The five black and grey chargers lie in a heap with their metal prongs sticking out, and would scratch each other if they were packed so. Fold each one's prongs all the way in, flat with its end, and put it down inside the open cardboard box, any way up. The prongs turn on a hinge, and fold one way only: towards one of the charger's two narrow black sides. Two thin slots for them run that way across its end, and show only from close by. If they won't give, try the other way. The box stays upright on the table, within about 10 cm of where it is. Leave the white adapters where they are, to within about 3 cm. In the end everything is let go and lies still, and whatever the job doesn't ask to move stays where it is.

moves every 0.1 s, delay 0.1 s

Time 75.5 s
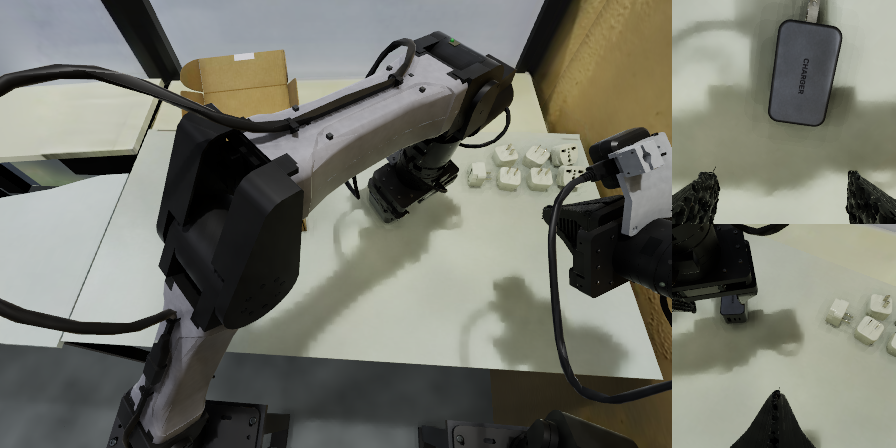C562 R555591299469564571592501540000 L520623323491599511581501559063

L497512518509497507500
L497512518508498507500
L497512517508498507500
L497512517508498507500
L497512517508498507500
L497512517508498507500
L497512517508498507500
L498509516508498506500
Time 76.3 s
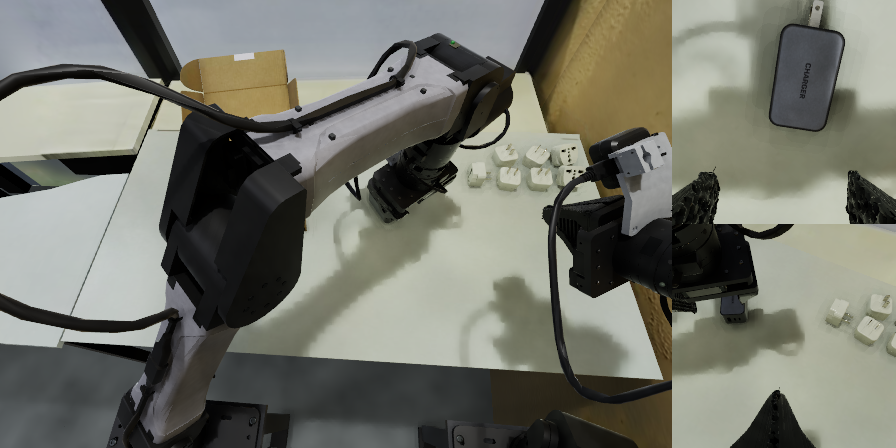C562 R555591299469564571592501540000 L520626323488599512580503560063

L499503514508499504500
L500497512507500502500
L500495509506500501500
L500495508505500501500
L500496508505500501500
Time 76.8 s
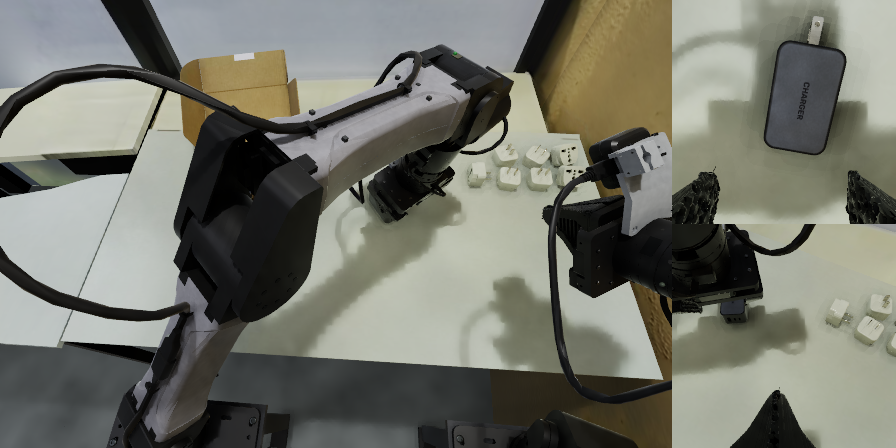C562 R555591299469564571592501540000 L519628325486598514579503561063

L500496507505500501500
L500496507505500501500
L500496507505500501500
L499496507505500501500
L499496507505500502500
L499496505504500501500
L499496504503500501500
L500497504503500501500
L500497504503500501500
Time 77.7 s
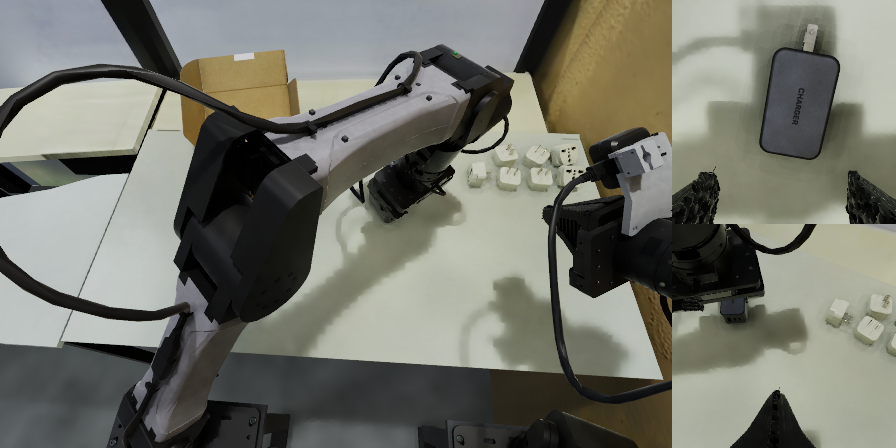C562 R555591299469564571592501540000 L519627326485598516579502561063

L496499511503505502500
L492502518504509502500
L490506527505514503500
L489511532506517503500
L486520529505513504500
L486527523504509503500
L489530515503506503500
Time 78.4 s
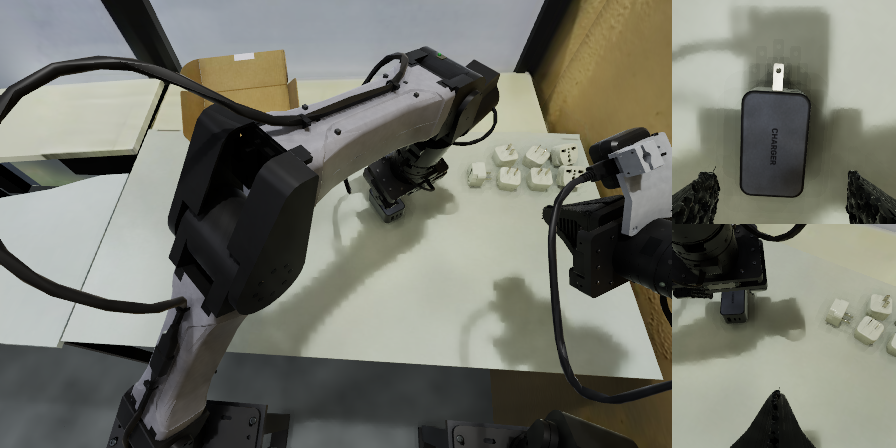C562 R555591299469564571592501540000 L518631333488597522586500550063

L490531511503504502500
L490526508502503502500
L489522507501502503500
L489513507501501503500
L489510506501501503500
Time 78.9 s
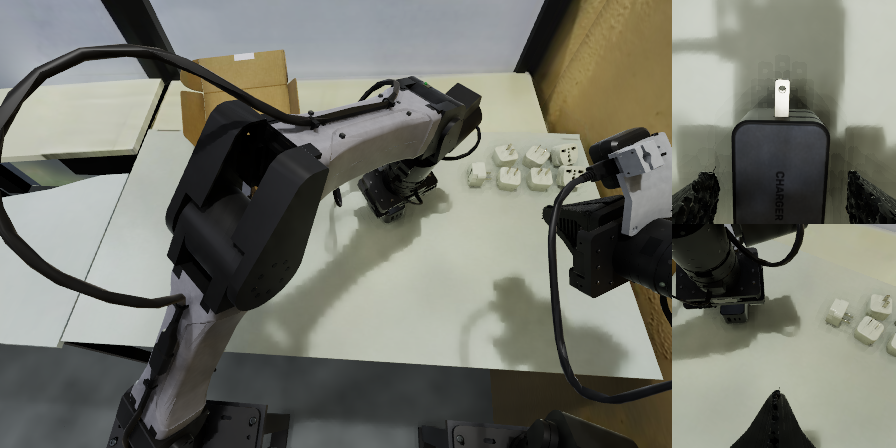C562 R555591299469564571592501540000 L517639334488597522587500549063

L494506501500501502465
L499502498499501500465
L499501499500501500481
L499502499500501501490
L491480500500502502489
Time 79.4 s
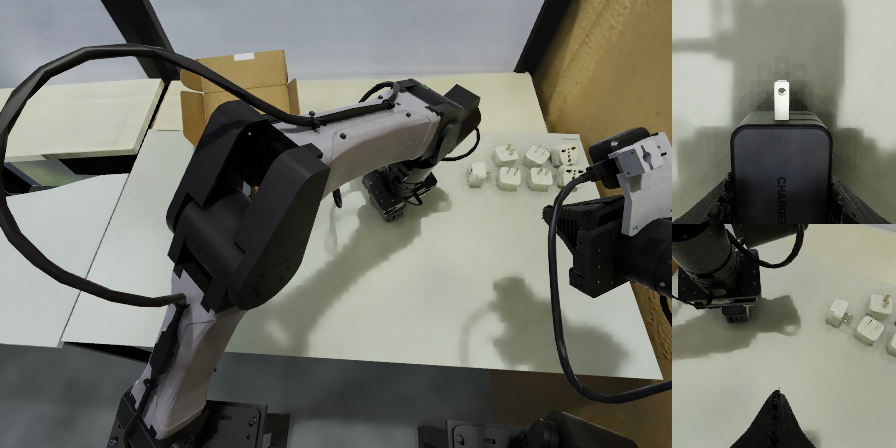C562 R555591299469564571592501540000 L517639334488597522587499549039

L483459500500502503489
L486441497498509501490
L492424494496516498490
L492428491494533494490
L488438486491548492490
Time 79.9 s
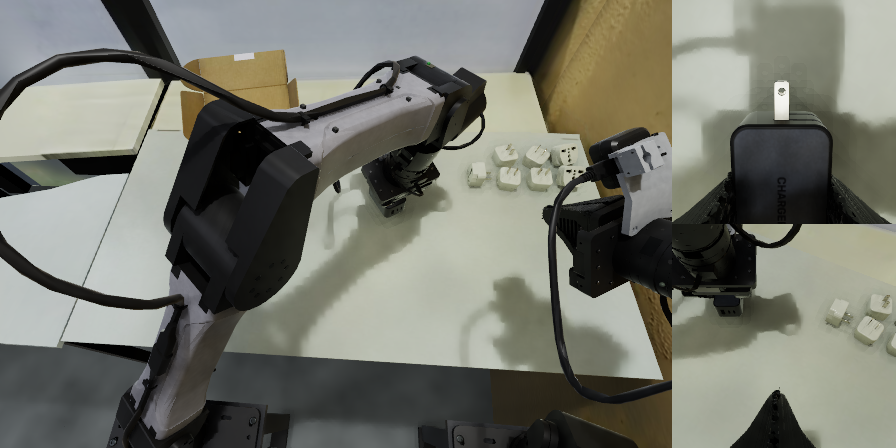C562 R555591299469564571592501540000 L517628333490598520592502538040

L485454487493556491490
L487468489495559490490
L488482488496556489490
L491487488497554488490
L491488488499551486490
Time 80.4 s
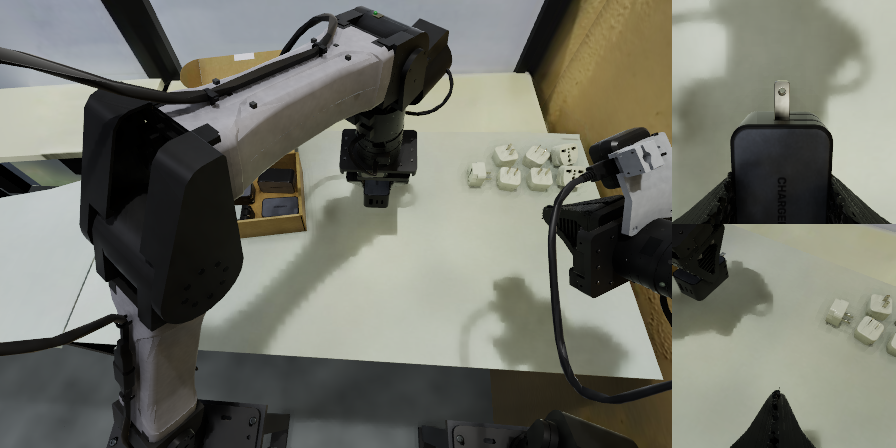C562 R555591299469564571592501540000 L509621328506600507598496479040

L492486489501550484490
R493502503500494500500 L492484490503548482490
R486504505500489501500 L492484490504548481490
R468510512501476504500 L494480490506550478490
R451514517503464508500 L494478489508553475490
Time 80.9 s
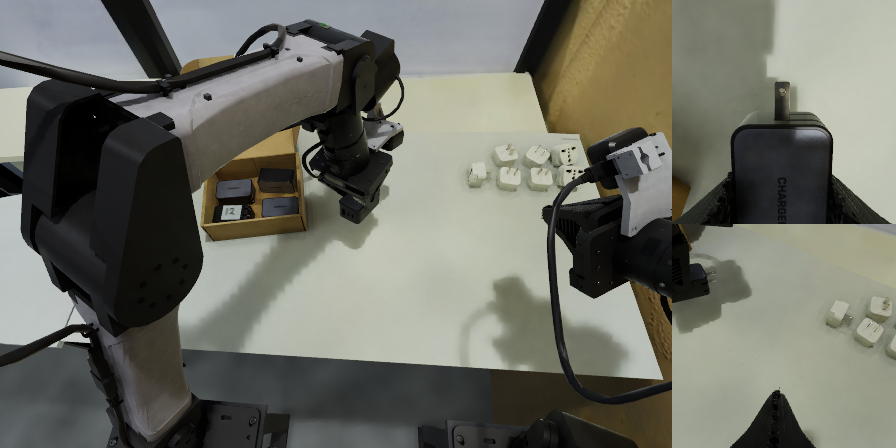C562 R554591299467564570590500543000 L504624324518598494576483437040

R437517523508456512500 L495475488511554472490
R433516525514453515500 L495474487513555470490
R430516525519458516500 L496473486516555468490
R429516523521463517500 L496473485517554467490
R432517522519472515500 L496474484518552466490
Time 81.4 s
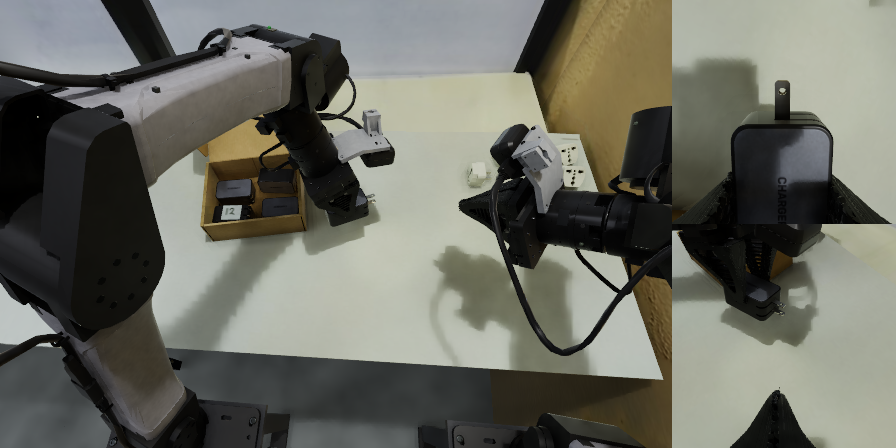C562 R532601307430555546559508581000 L499622321536592484523475406040

R436516524517480514500 L496473484519550465490
R451511520513488511500 L498474483517540470490
R463506515509494508500 L499475482513532474490
R479500510506498506500 L502476483509521480490
R488501504503499504500 L503476486505513485490
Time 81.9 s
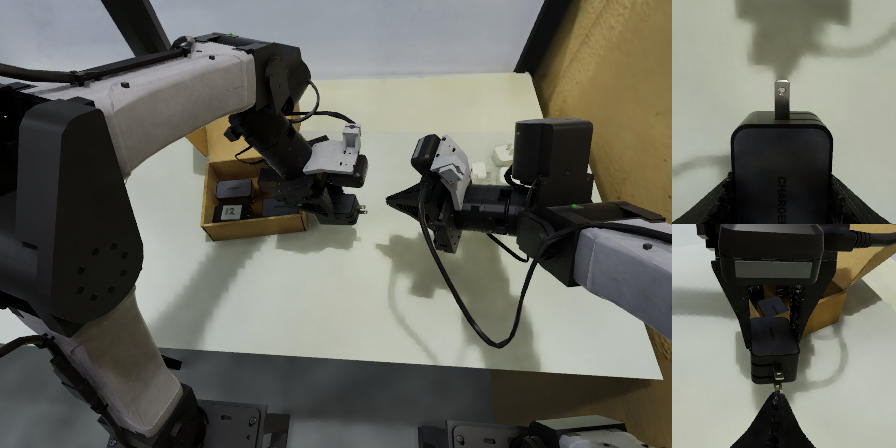C562 R512606315415538536539498592000 L496621320551583478469493405040

R494507500499500503500 L503478487502507488490
R496511496497499502500 L503478488501504490490
R496513495496499502500 L502479488500503491490
R496514494495499501500 L502479488500502491490
R496514494495499501500 L502479488499501492490
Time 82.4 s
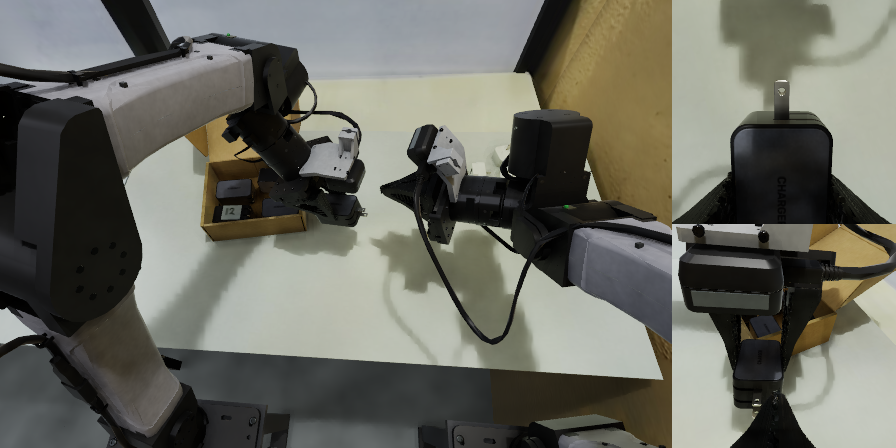C562 R512604317415536538539496592000 L496620319552582477464497407040

R496514493495499501500 L502479488499501492490
R496514493495499501500 L502479489499501492490
R496514493495499501500 L502479488499501492490
R496514493495499501500 L501479488499501492490
R496514493495499501500 L502479489499501492490
R496512494496499501500 L502479489499501492490
R497506497 L502479489499501492490
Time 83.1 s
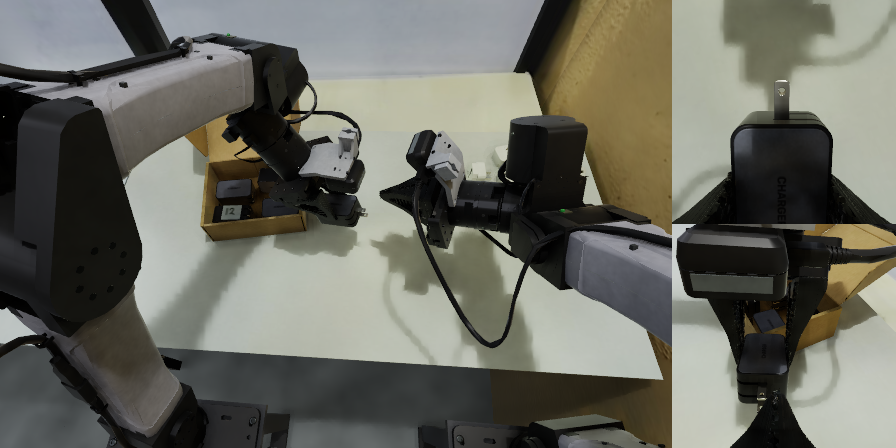C562 R511607315415537536539499592000 L496620319552582477464497407040

R498501499 L502479489499501492490
L502479489499501492490
L501482490499501492490
L501488492499500494490
L501495495499500497490
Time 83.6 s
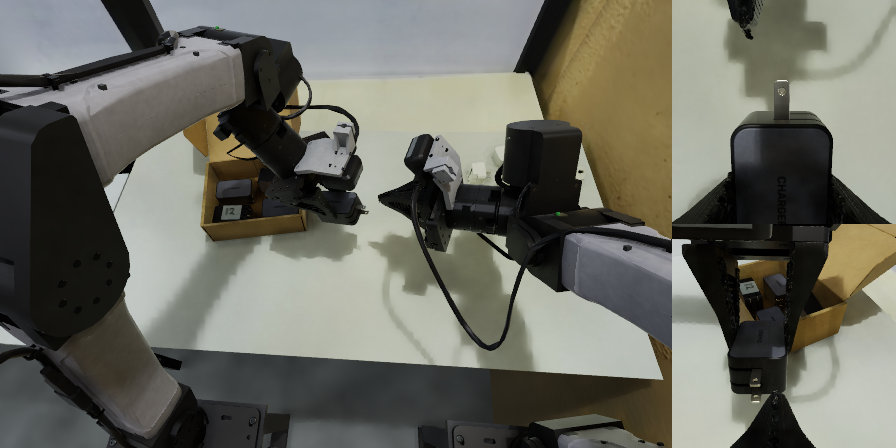C562 R511607315415537537539500592000 L496615317556579477463500407040

L502500497
L502500498
L502500498
L502500498
L502500498
L502500498
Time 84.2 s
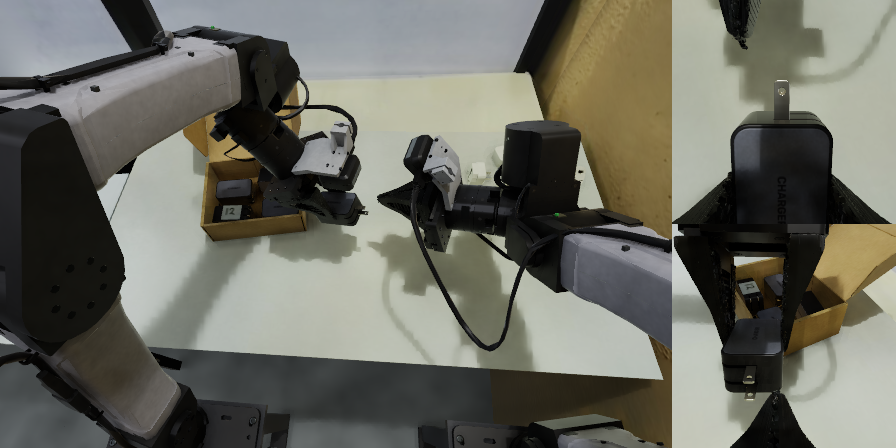C562 R511608315414537536539500592000 L496615317557579477463499407040

hold
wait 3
R499502502500502498500
R498504504499504496500
R499505507499506495500
R500507508499507494500
